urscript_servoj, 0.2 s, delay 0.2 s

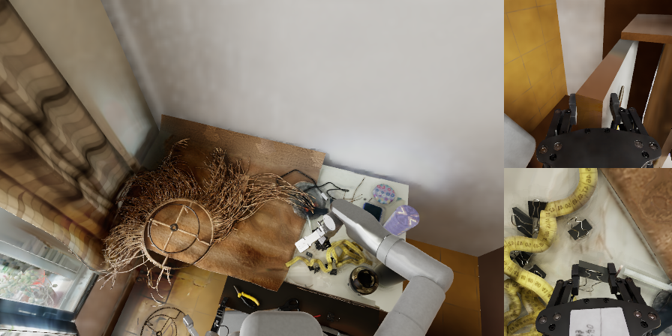R joints 81 42 -109 -81 8 4 62, 423 -202 37, -7 12 -99, 85 52 0, 33. L joints 37 11 10 -69 -89 4 -35, 215 182 -146, 87 -26 -41, 40 -12 91, 39. Camera 53 44 1311, 49 1 -87, 0 -100 -1
servoj([1.4143, 0.7346, -1.9101, -1.4148, 0.1391, 0.0714, 1.0824]) # right
rq_move(134) # right
servoj([0.6427, 0.1967, 0.1789, -1.2118, -1.5538, 0.0687, -0.6118]) # left
rq_move(113) # left

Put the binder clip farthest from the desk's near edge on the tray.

servoj([1.4157, 0.7415, -1.9100, -1.4201, 0.1399, 0.0739, 1.0842]) # right
rq_move(255) # right
rq_move(255) # left
